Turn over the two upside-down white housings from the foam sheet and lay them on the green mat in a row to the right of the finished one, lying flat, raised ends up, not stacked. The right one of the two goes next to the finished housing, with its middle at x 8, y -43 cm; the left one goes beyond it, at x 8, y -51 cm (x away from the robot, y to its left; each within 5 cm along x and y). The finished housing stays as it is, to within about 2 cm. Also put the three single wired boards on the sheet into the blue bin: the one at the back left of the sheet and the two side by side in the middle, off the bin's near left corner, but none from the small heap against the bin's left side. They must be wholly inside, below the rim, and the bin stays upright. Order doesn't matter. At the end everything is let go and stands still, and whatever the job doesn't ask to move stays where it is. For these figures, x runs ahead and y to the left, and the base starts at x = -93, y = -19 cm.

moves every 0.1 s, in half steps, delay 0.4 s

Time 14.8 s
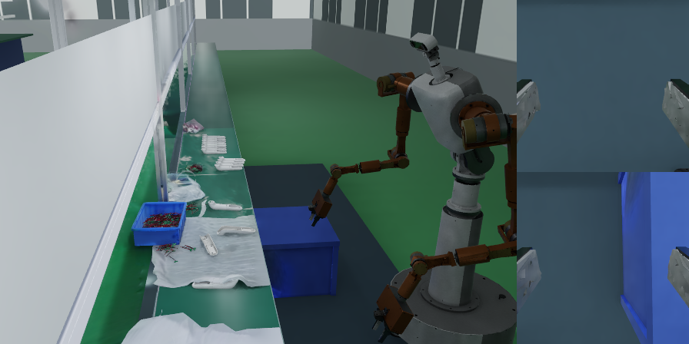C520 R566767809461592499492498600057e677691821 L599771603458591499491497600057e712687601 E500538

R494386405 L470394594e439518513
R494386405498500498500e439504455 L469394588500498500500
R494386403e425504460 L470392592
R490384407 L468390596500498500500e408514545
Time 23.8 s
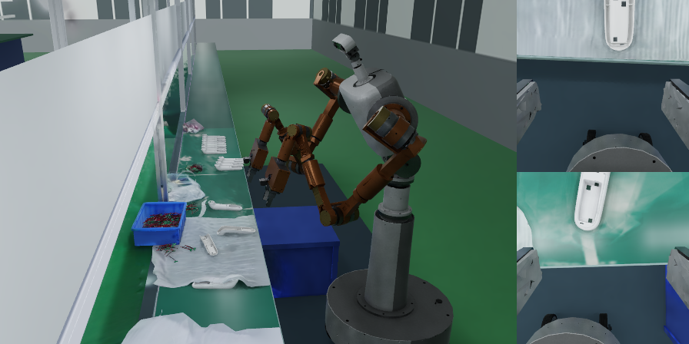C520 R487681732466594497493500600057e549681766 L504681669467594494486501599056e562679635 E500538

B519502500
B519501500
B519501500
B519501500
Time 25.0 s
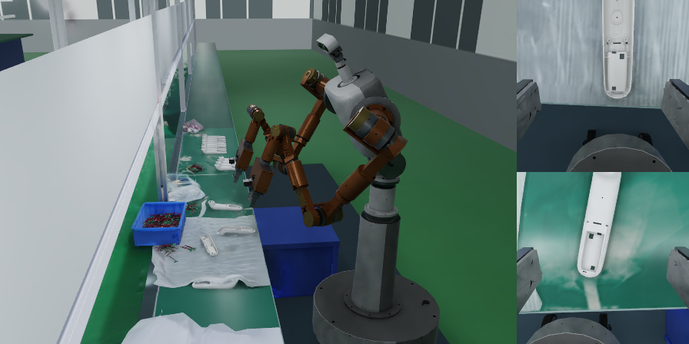C520 R472681730466594497493500600057e534681764 L489681667467594494486501599056e547679633 E500538

B519502500
B514502500
B510501500
B505501500
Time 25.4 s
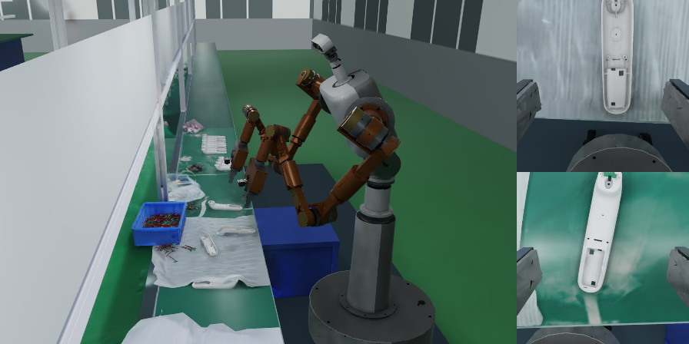C520 R466681729466594497493500600057e529681763 L483681667467594494486501599056e541679633 E500538

hold
hold
hold
L500518504
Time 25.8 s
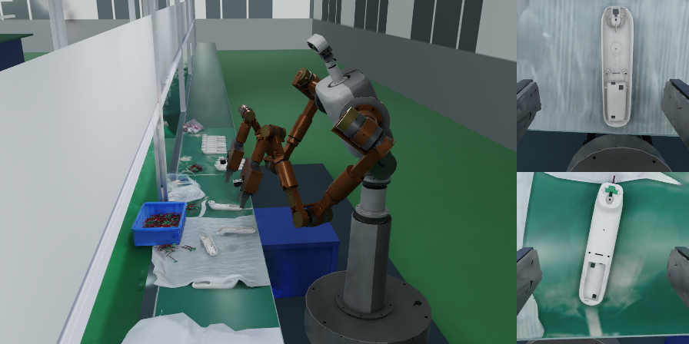C520 R463681729466594497493500600057e525681763 L480681666467594494486501599056e538679632 E500538

L499536508
L503570516e516522455
L502598520500498500500e519528441
L503582512
L503554508
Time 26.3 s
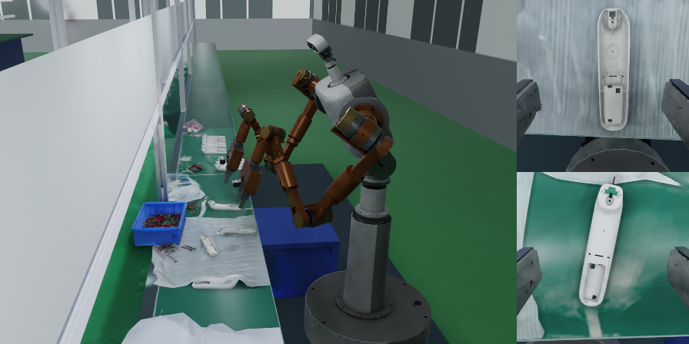C520 R463681729466594497493500600057e525681763 L480683667467594495486500599056e539680631 E500538

L502526504e492504477
L502508500e483500483
hold
hold
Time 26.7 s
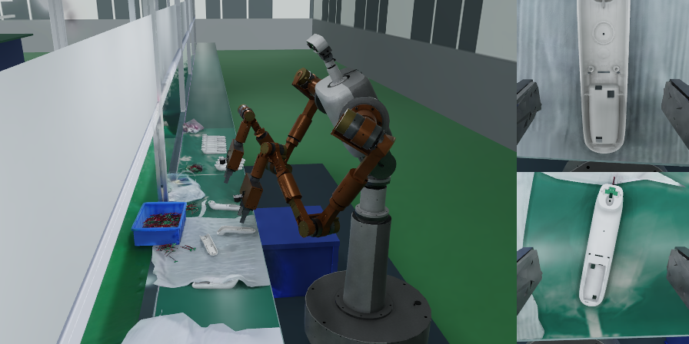C520 R463681729466594497493500600057e525681763 L480699671467594495485500599056e543684623 E500538

hold
hold
L500516500
L502532498500498500500
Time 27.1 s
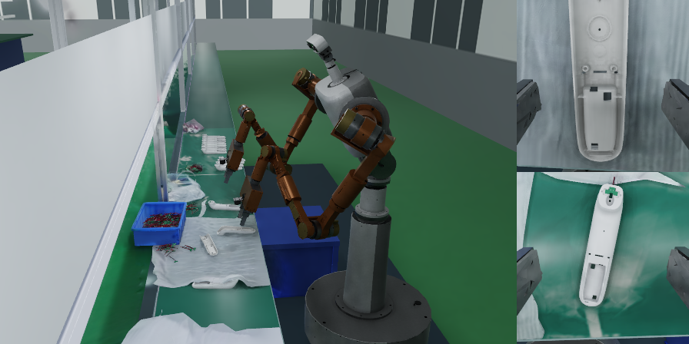C520 R463681729466594497493500600057e525681763 L480701671467594494485501599056e542685620 E500538

L504538496e491504465
L504540498e483502461
L498534496
L498528498
L500516500
L502506500e489498491
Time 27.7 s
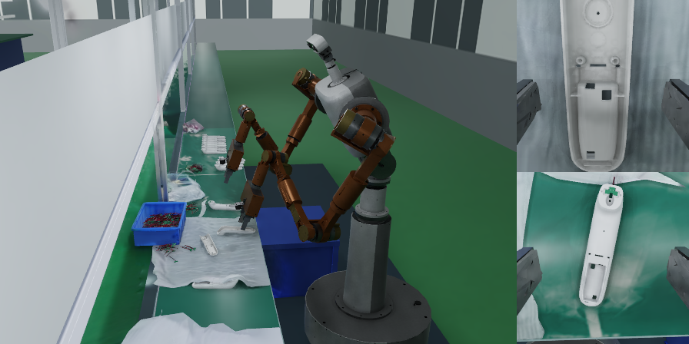C520 R463681729466594497493500600057e525681763 L481708671467594494484500599056e542686616 E500538

Le487496491
hold
hold
hold
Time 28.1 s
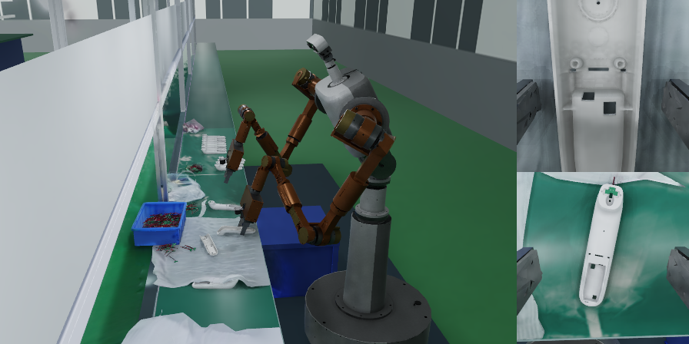C520 R463681729466594497493500600057e525681763 L481711671467594494484501599056e542686613 E500538

L500500500500500498495
L500500500500500498495
L500500500500500500489
L500500500500500500489
L500500500500500500489
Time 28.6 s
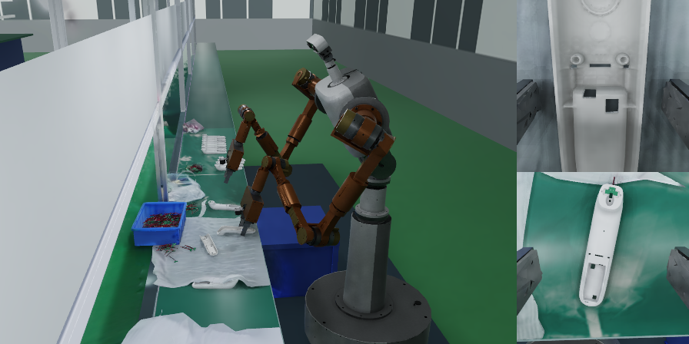C520 R463681729466594497493500600057e525681763 L481712671467594494484501599053e541686612 E500538

L500500500500500500489
L500502498500500500489
L500500500500500500489
L500500500500500500489
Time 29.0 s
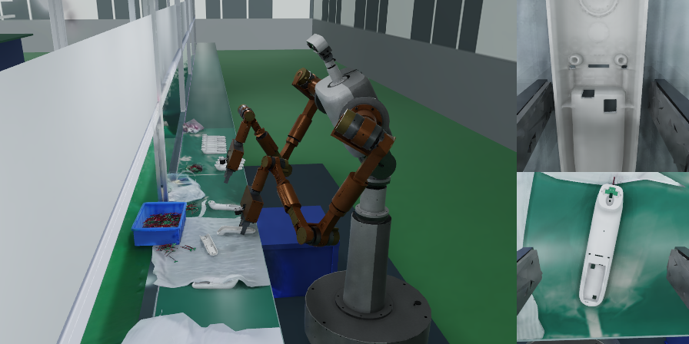C520 R463681729466594497493500600057e525681763 L481711671467594494484501599041e540686612 E500538

L500500500500500500495
L500500500500500500495
R498498496492500497500 L500484500500500500495
R497498492484498497500 L500466500500500500505
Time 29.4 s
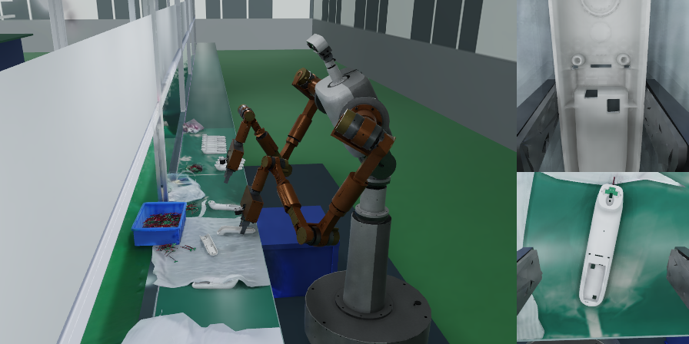C520 R463681729466594497493500600057e525681763 L481711671467594494484500599034e540686612 E500538

R493496481464498495500 L498440506510500501500
R494496473448498492500e521514518 L495422512518500501500e462484499
R494496471441496491500e526518526 L490436523538502505500e483500468
R490494473437496491500 L483454531555502509500
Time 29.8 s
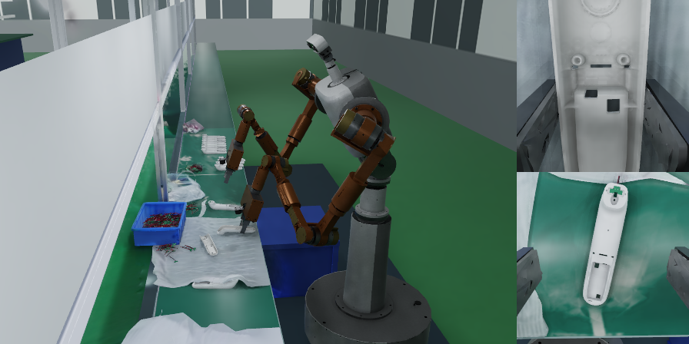C520 R462681728467594494492504600057e526681763 L481709670467594494484501599034e539686612 E500538

R490494471435498489500 L487466531564502507500
R493492467433498491500e546520526 L490468531566502507500
R492492469433496491500e545522538 L490468531564502507500e572528431
R492494473435496489500 L490468531564502507500e577522434
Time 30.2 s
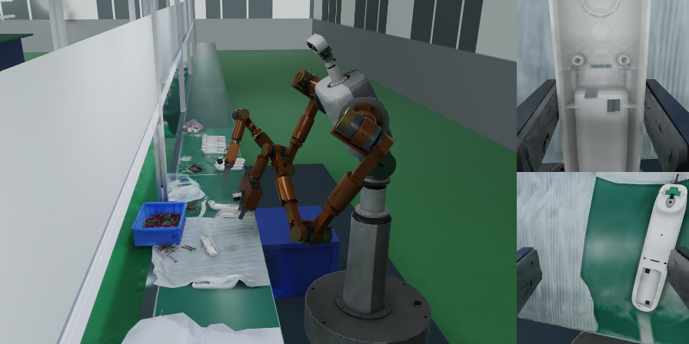C520 R461679723472586458492541591057e531683766 L479696675465592515485479597034e537685610 E500538

R490492471435498489500 L490468529564502507500
R492490469433496491500e543510517 L490470529564502505500
R492492473439496491500e532514529 L490468529564502505500
R492496479445498490500 L488468529564500507500
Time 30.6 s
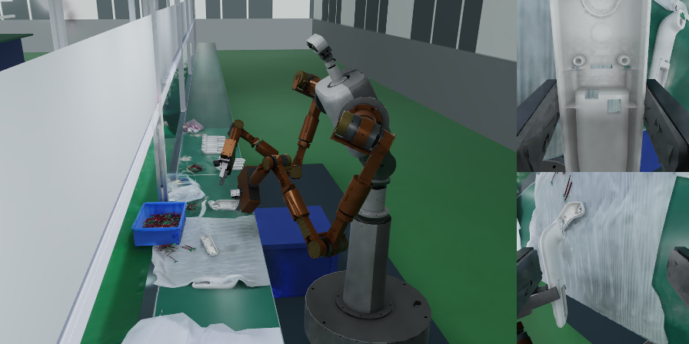C520 R458677716479552417494584554057e542687770 L475687684460569561490431572034e553691597 E500538

R495494484460498493500 L490470527560500505500
R497496490474498496500e508508521 L490472523556502504500
R498500496488500499500e505514541 L493480515540502503500
L493492507524500500500
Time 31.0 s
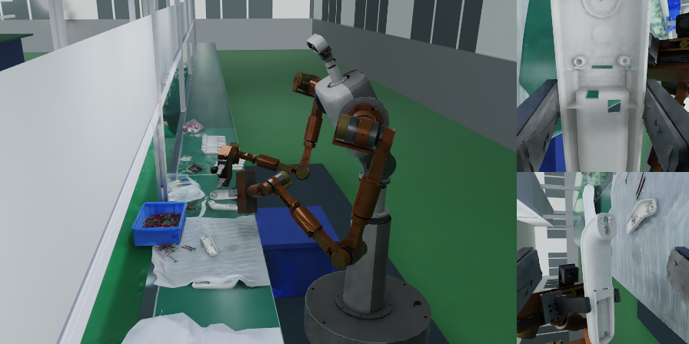C520 R456675710483516403498599517057e549688771 L473680690459536584496407537034e566693589 E500538

L498494506510500501500
Re499504510
Re499504512
hold
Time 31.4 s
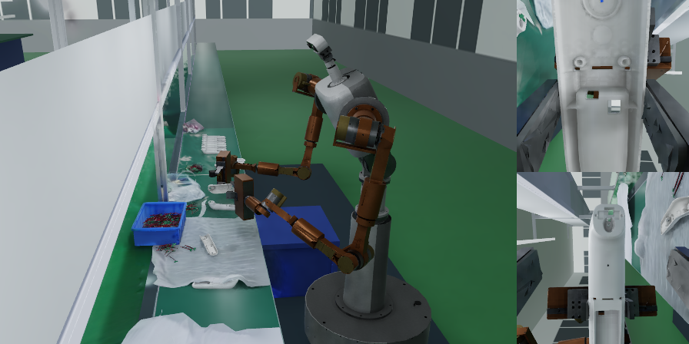C520 R456674708484500401501600500057e550689773 L471675694459503591499400503034e570693582 E500538

hold
hold
R503500488
R506500476
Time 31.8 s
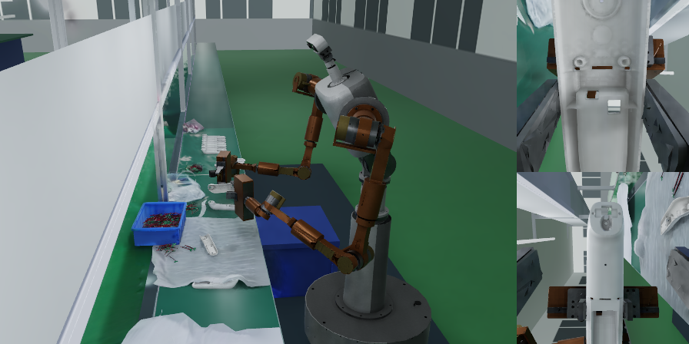C520 R456674708484500401500600500057e551689774 L471674695459501591499400501034e569693581 E500538

R512500453e513504507
R519500433e517504507
R519502441
R514502453
R511500463e505506516
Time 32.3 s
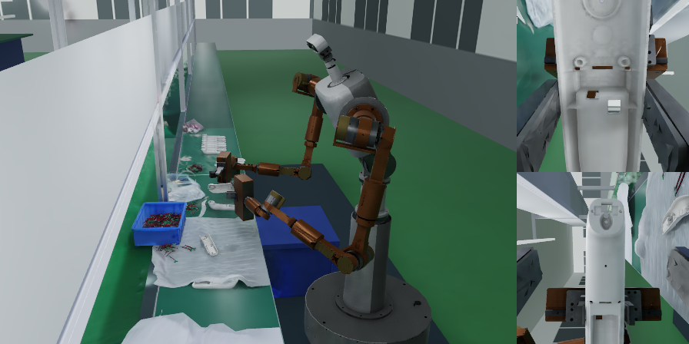C520 R457674703483500401500600500057e552689773 L471674695459501591499400501034e569693581 E500538

R508500471e497510532
R505502486500500500495
R500502498498500498495
R500502500500500500489
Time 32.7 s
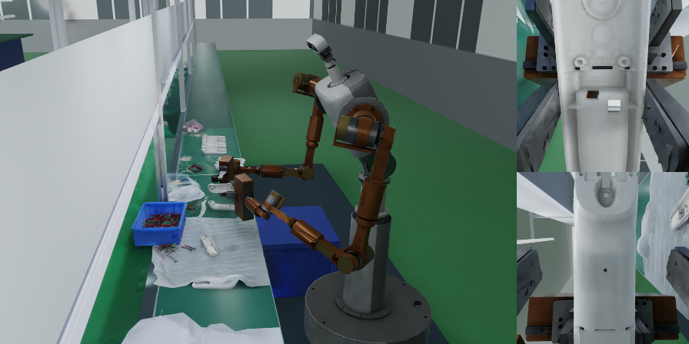C520 R460674693484500401500600500057e554689773 L471674695459501591499400501034e569693581 E500538

R500500500500500500489
R500500500500500500489
R500500500500500500489
R500500500500500500489
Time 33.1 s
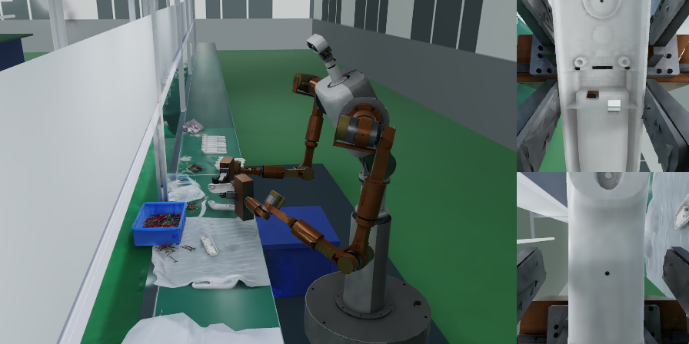C520 R460674690484500401501600500047e554690776 L471674695459501591499400501034e569693581 E500538

R500500500500500500489
R500500500500500500489
R500500500500500500495
R500500500500500500495
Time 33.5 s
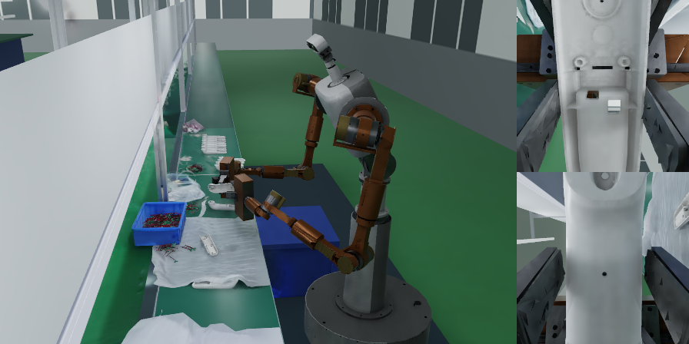C520 R460674690484500401501600500035e554690776 L471674695459501591499400501034e569693581 E500538

R500500500500500500495
R500500500500500500505
hold
hold
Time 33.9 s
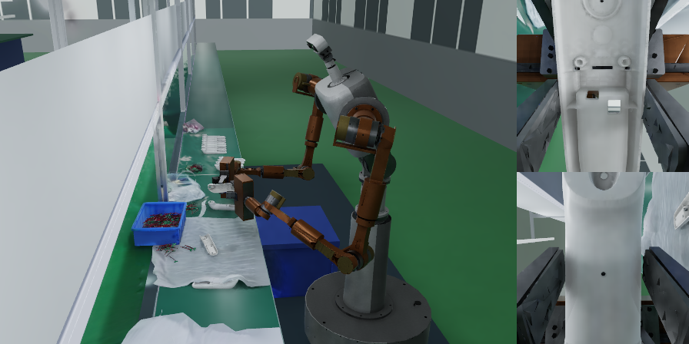C520 R460674690484500401501600500034e554690776 L471674694459501591499400501034e569693581 E500538

L500502500500500500522
L500500498500500500522
L500500500500500500508
hold
hold
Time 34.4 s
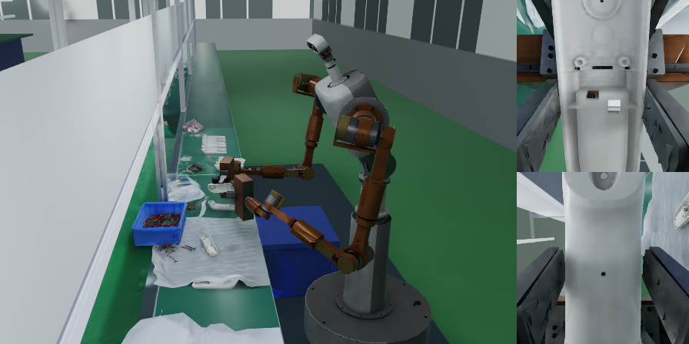C520 R460674690484500401501600500034e554690776 L471674695459501591499400501047e569693581 E500538

hold
R497500518 L507500485
R491502535 L514500471
R487512559520504502500e480514569 L512506451490506505500
R488522575538506501500e474516592 L509512437481512511500
R487532585556510505500 L491518435466522519500
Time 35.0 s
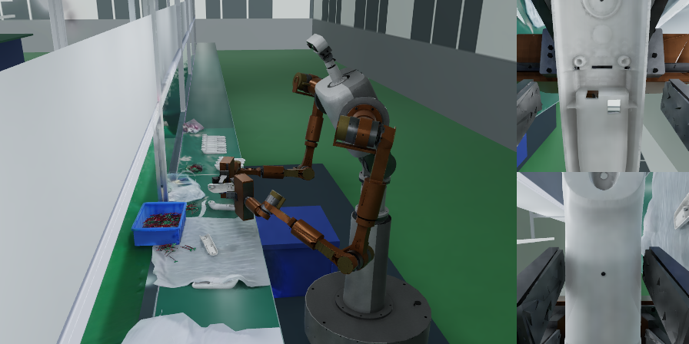C520 R461674691484500401501600500034e553691779 L472674694459501591499400500056e569692578 E500538

R487538583566510505500 L479522442456530526500
R487538585568510508500 L469518443451530530500
R487536585566512507500 L471520443452530528500
R487534585566512507500 L471520441452530528500
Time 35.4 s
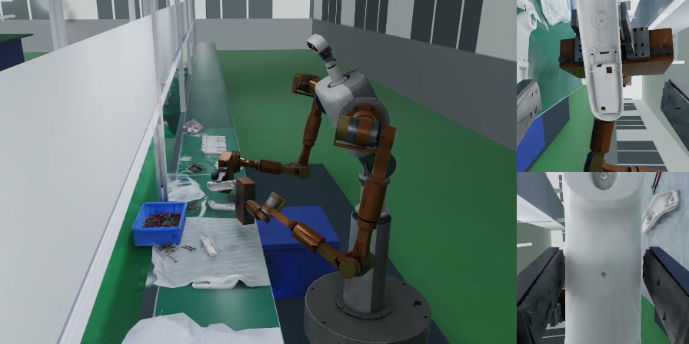C520 R458678703481519404502598519034e549693790 L474676684465509593505401511056e566689568 E500538

R487532585568512506500 L471520441454530528500
R487532585568512506500 L469518443454532528500
R485530583568510508500 L469520443452532526500
R485530585566510505500 L469518443452530528500
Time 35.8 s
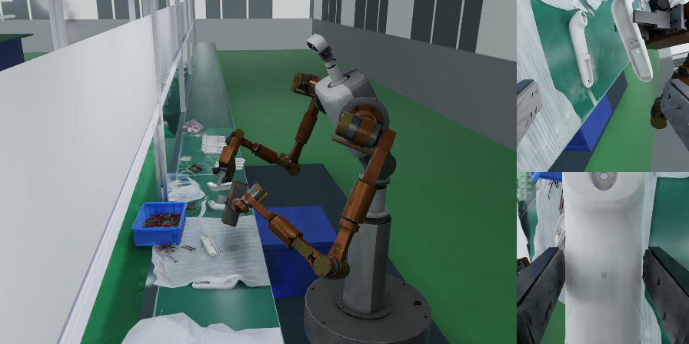C520 R456687723472565430503574568034e536692803 L468681670484539590534416543056e541677551 E500538

R487530585566512505500e447480492 L471518441454530528500
R490544571556510505500e475492492 L471518441454530528500
R493556556546508504500 L469518443454530528500
R497564532526504502500 L469518443452530526500
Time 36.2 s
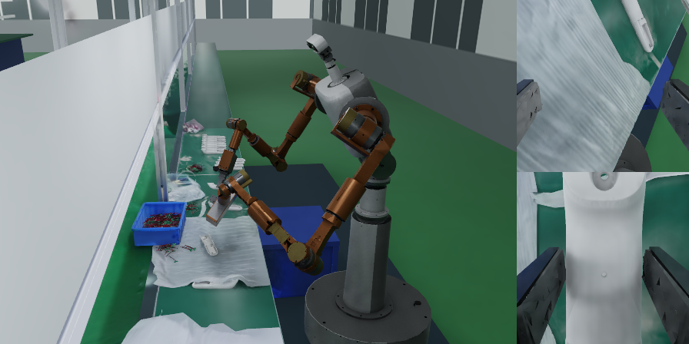C520 R454695742465590472507532594034e522688807 L463686659493567574560443556056e524664546 E500538

R497562510508500501500 L469518441452530526500
R502548502e540516497 L474528454462526523500
R502532500e535514491 L481540466470520518500e491498509
R504516498 L491542483485510509500e505512508
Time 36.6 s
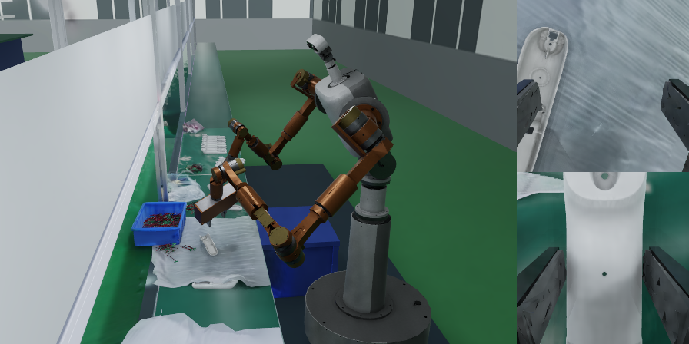C520 R452705753461592504512501599034e518687807 L458691646492587549581478554056e512654545 E500538

R502504500 L498538496
L502522500
L502508500
hold
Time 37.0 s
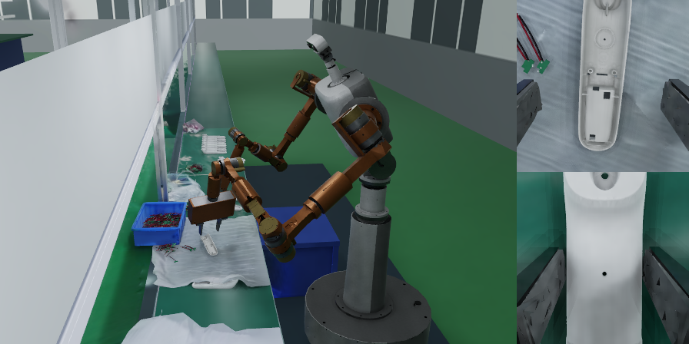C520 R452712754462592505512500599034e523689807 L453698639486594531590500544056e507650547 E500538

hold
hold
R500500500500500500523 L500514500500506500500
R500500500498500500523 L502530500498510500500
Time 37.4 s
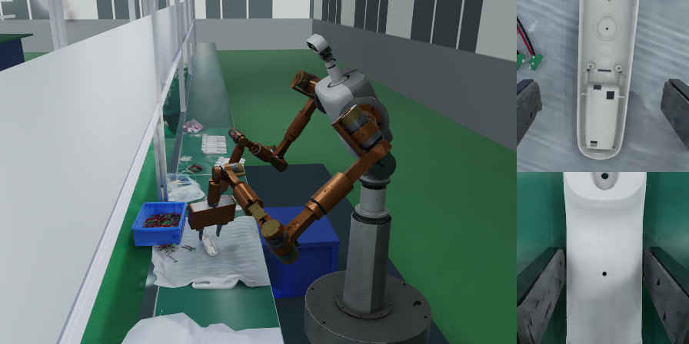C520 R452712754462592505512500599034e524689808 L453701638486594530590500544056e508652547 E500538

R500500500500500500508 L502538500498508500500
L502538500500506500500
L502534500
Re513504489 L502530500
Re513504489 L502516500
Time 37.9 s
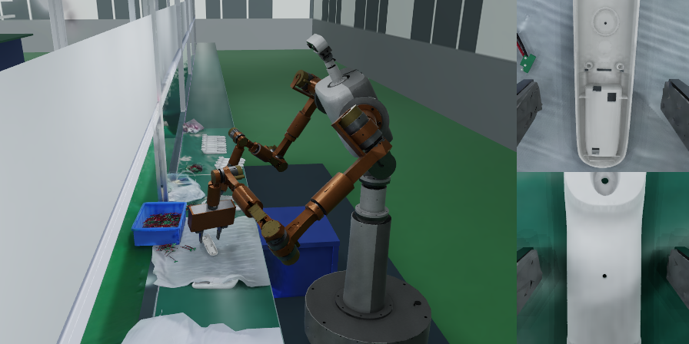C520 R452712754462592505513500599057e524689807 L453705639487594530592500539056e509653547 E500538

L500506500
hold
hold
hold
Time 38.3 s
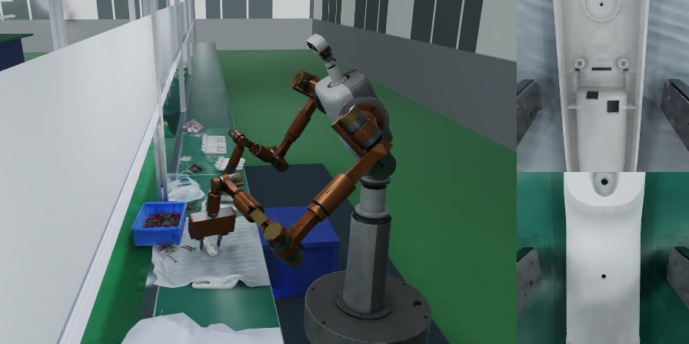C520 R452712754462592505512500599057e524689807 L454711638488594531593500538056e511654548 E500538

L500500500500500500495
L500500500500500500495
L500500500500500500489
L500500500500500500489
L500500500500500500489
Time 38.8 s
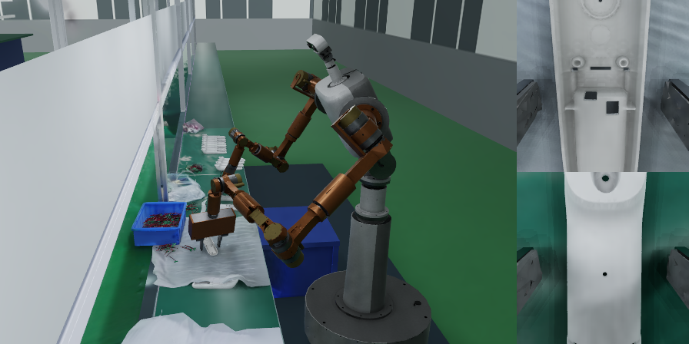C520 R452712754462592505512500599057e525689806 L453711638488594531593500538053e511654548 E500538

L500500500500500500489
L500500500500500500489
L502500500500500500489
L500500500500500500489
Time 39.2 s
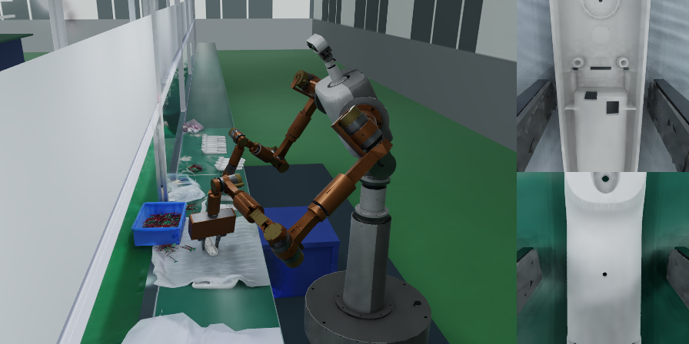C520 R452712754462592505512500599057e525689806 L453711638488594531593500538037e511654548 E500538

L500500500500500500495
L500500500500500500495
R500482500 L500486500500500500495
R500464500 L500470500500500500505
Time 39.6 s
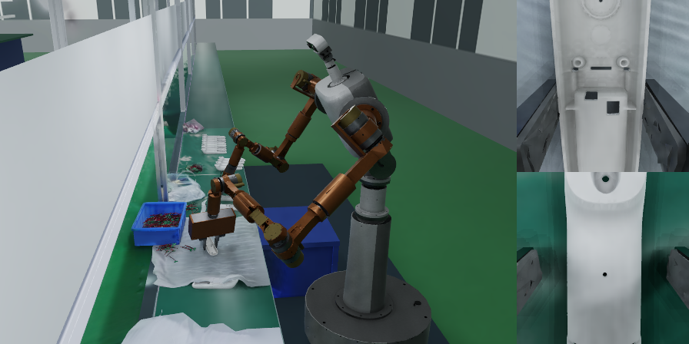C520 R452712754462592505512500599057e525689806 L453711638488594531593500538034e511654548 E500538

R498434494492500499500 L503444508506496496500
R499412486486498499500 L505426514511492493500
R501428462464494499500e507500462 L509438537525484484500
R503450440444490498500e547514468 L516458555538474477500
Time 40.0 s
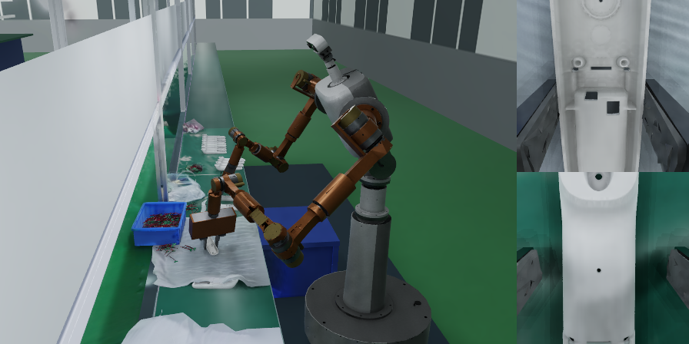C520 R452709754462592506513499599057e523689804 L454709639488594531593500537034e510654547 E500538

R509466433434490495500 L523470562544470473500
R506468430432490494500 L525474562544470472500
R508470430434488495500 L523476562544468472500e553558516
R508468432434488497500 L523474564546468472500e560564521
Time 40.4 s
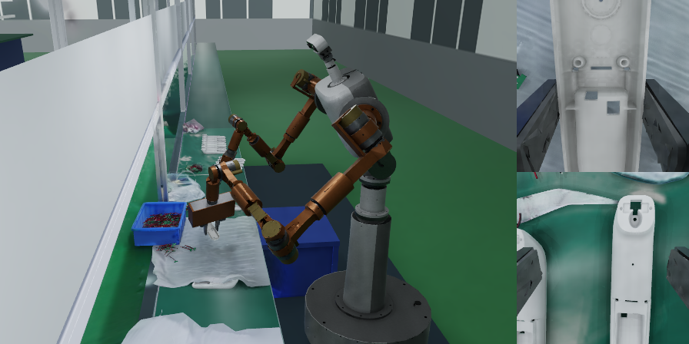C520 R452694746464591480508524597057e523688799 L456696645493589546586483548034e511654547 E500538

R508468432432490494500 L527476564546468472500
R508468432432490494500 L525476562544470472500
R507466432432488495500 L525476562546470472500
R507466434432488495500 L523474562546468472500
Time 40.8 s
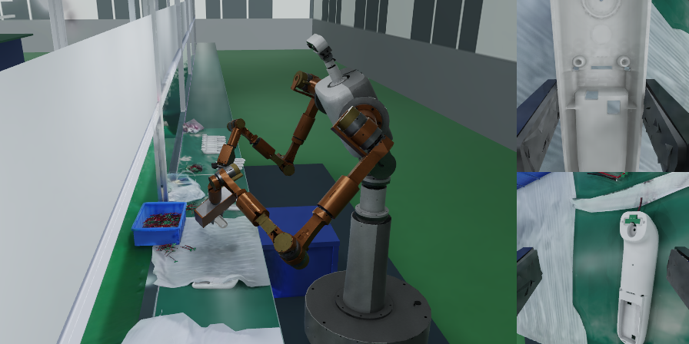C520 R453686731469570436501568574057e536691794 L460690659495570572567449554034e521664550 E500538

R507468438438490495500 L525476562545468469500
R507470440442490493500 L523474562546470472500
R503478458458494495500e509498489 L523474562546470472500
R502484474474496498500e503502510 L523474562547468470500e613554589
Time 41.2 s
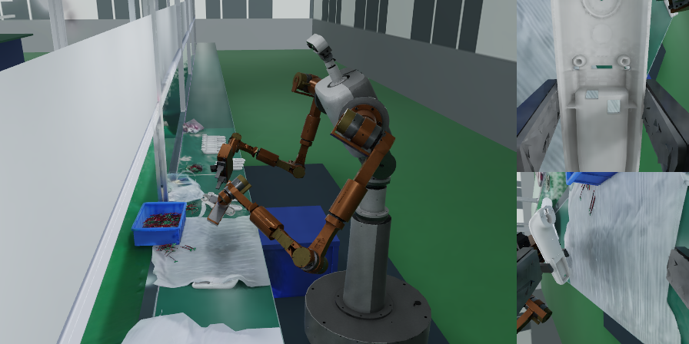C520 R454679717478531407498595532057e547692787 L464684673488544589541420545034e536677556 E500538

R501494490488498499500 L521476558542470473500e611544595
L522480552538474477500
L515486535525482484500
Re496506526 L510490523517490489500
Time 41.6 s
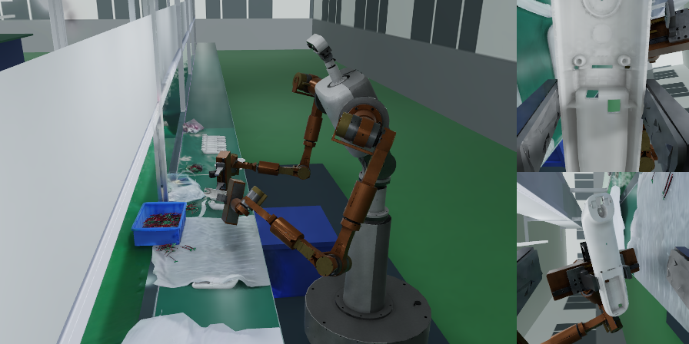C520 R455675708483502402500600502057e550691781 L468679684474519595517405524034e552687567 E500538

Re496506526 L503494508508496495500
hold
hold
hold
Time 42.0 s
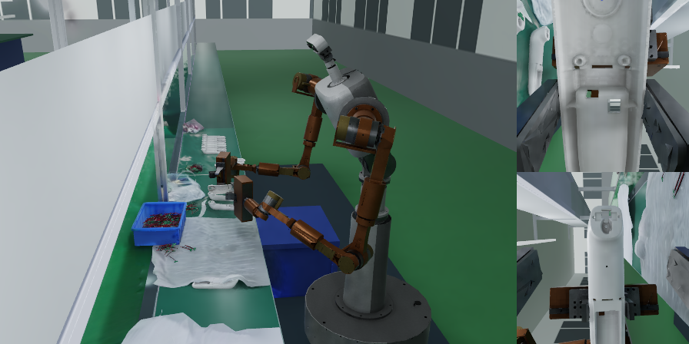C520 R455673707483499401500600499057e550691782 L471674693460501592500400501034e570693583 E500538

hold
hold
hold
hold
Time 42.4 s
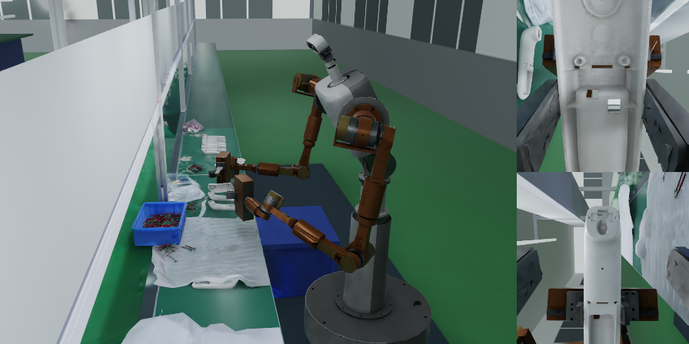C520 R455674707483499401500600499057e550692784 L472674694460500591499400500034e572693584 E500538

hold
R505500488
R508500477
R516498455
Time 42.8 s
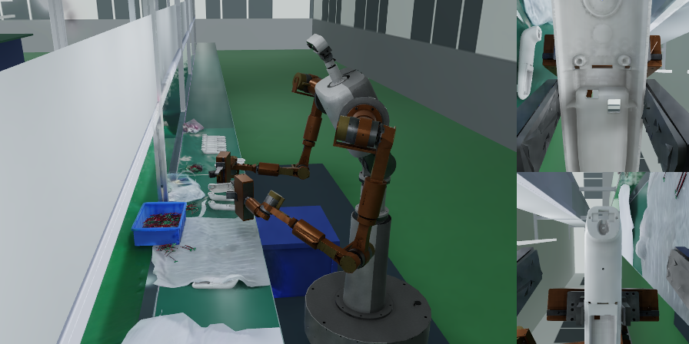C520 R455674707483499401500600499057e550692784 L472674694460500591499400500034e572693584 E500538

R523498436502500500500e513500491
R521498439e510502501
R516500453
R509500465
R508500471
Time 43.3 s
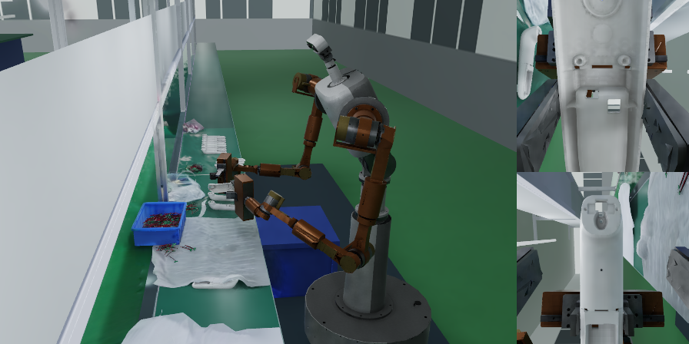C520 R458674698483500401501600500057e552691782 L472674694460500591499400500034e572693584 E500538

R503498484500500500495e495504514
R502500496500500500495e492504521
R502502502500500500489
R500500500500500500489
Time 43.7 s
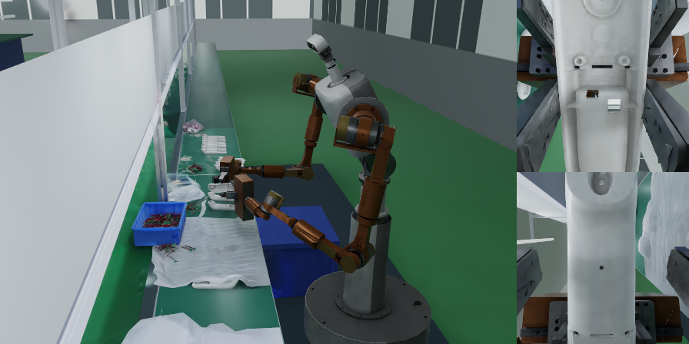C520 R461674690483500401501600500057e554692781 L472674694460500591499400500034e572693584 E500538

R498500500500500500489
R500500500500500500489
R500500500500500500489
R500500500500500500489
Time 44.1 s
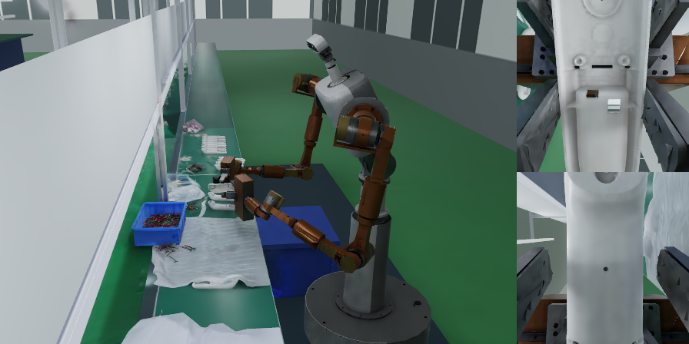C520 R461674689483500401501600500044e553692782 L472674694459500591499400500034e572693584 E500538

R500500500500500500489
R500500500500500500495
R500500500500500500495
R500500500500500500495
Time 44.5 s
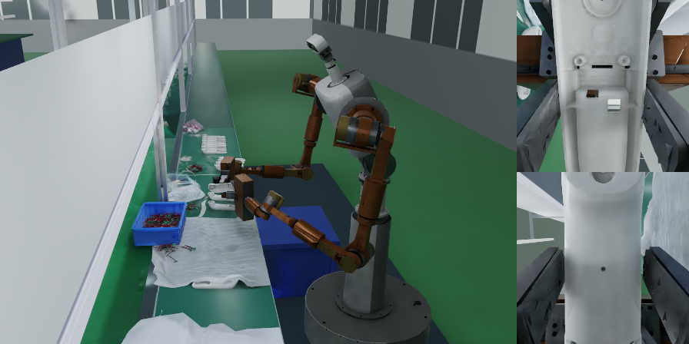C520 R461674689483500401501600500034e553692782 L472674694459500591499400500034e572693584 E500538

R500500500500500500505
hold
hold
L500500500500500500522
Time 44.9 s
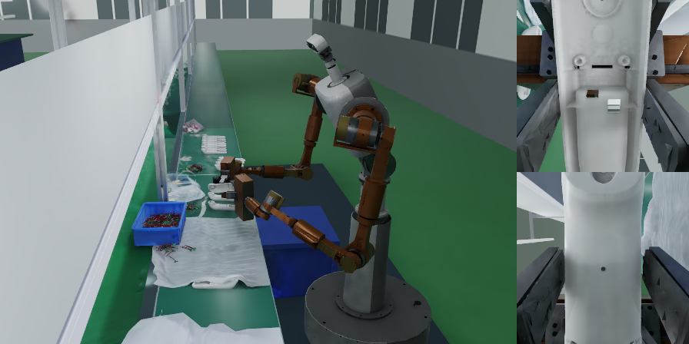C520 R461674689483500401501600500034e553692782 L472674694459500591499400500034e572693584 E500538

L500500500500498500522
L500500500500498500508
hold
hold
hold
